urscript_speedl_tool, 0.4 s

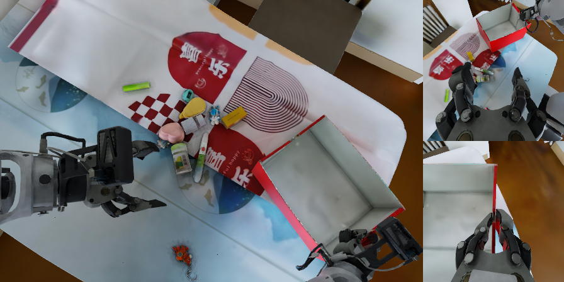R 343 634 -69, 63 63 45, 58 -1 -81, 6. L -88 455 42, 84 53 12, 15 -1 -99, 79. Camera 754, 0 97 22, 100 0 0

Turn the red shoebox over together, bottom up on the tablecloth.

speedl(in_tool([0.016, 0.000, -0.012, 0.00, 0.00, 0.00]), a=5) # right
rq_move(255) # right
speedl(in_tool([0.000, 0.000, 0.000, 0.00, 0.00, 0.00]), a=5) # left
rq_move(89) # left
